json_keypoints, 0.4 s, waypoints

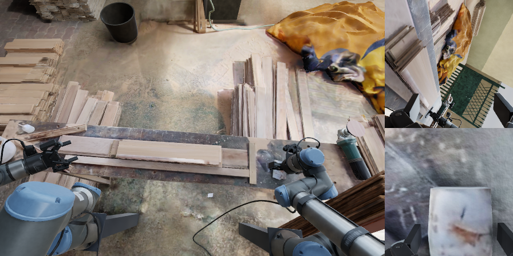R 360 -480 3, 0 0 -100, -14 -99 0, 88. L 342 515 214, 57 -74 -36, 55 1 84, 87. Camera 154 -26 1013, 38 3 -92, 7 -100 0
{"right": {"points": [359.5, -480.7, 123.0, 367.1, -427.2, 3.1, 352.1, -533.7, 2.9]}, "left": {"points": [274.0, 603.8, 257.8, 371.7, 515.9, 259.0, 313.2, 515.1, 169.1]}}

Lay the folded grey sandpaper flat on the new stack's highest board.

{"right": {"points": [359.5, -480.6, 119.8, 367.2, -427.1, -0.1, 352.0, -533.7, -0.3]}, "left": {"points": [274.0, 604.0, 257.9, 371.8, 516.1, 259.3, 313.1, 515.2, 169.1]}}
